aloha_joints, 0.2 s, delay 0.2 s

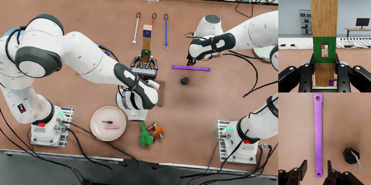R joints 36 9 -1 -140 9 151 118, 401 -239 87, -3 6 -100, -100 2 3, 45. L joints -52 23 -35 -131 105 81 -150, 310 20 270, 100 -5 4, -5 -100 1, 37. Camera -283 21 1153, 39 2 -92, 8 -100 1
[-0.900, 0.408, -0.608, -2.282, 1.827, 1.416, -2.617, 0.42, 0.626, 0.161, -0.016, -2.451, 0.152, 2.635, 2.058, 0.51]

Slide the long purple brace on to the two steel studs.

[-0.900, 0.409, -0.607, -2.281, 1.829, 1.416, -2.617, 0.00, 0.634, 0.119, -0.059, -2.516, 0.016, 2.650, 2.117, 0.50]
